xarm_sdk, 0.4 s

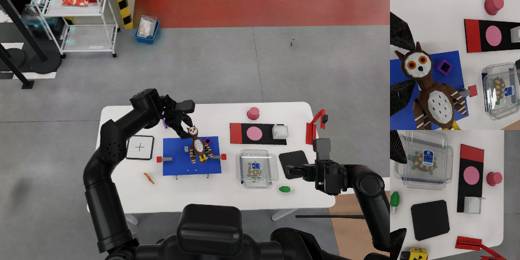R 344 -400 264, 48 0 -87, 0 -100 0, 95. L 554 40 176, -10 -50 -86, -99 17 1, 48. Camera 1 41 1280, 45 -2 -89, -3 -100 1
right.set_servo_cartesian([343.7, -400.1, 263.6, 179.8, -29.0, 0.2])
right.set_gripper_position(850)
left.set_servo_cartesian([554.3, 40.0, 176.0, 179.1, -30.6, -99.1])
left.set_gripper_position(432)

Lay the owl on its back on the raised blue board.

right.set_servo_cartesian([343.7, -400.1, 263.6, 179.7, -28.9, 0.3])
left.set_servo_cartesian([542.9, 45.5, 157.2, 178.2, -30.3, -107.7])
left.set_gripper_position(31)
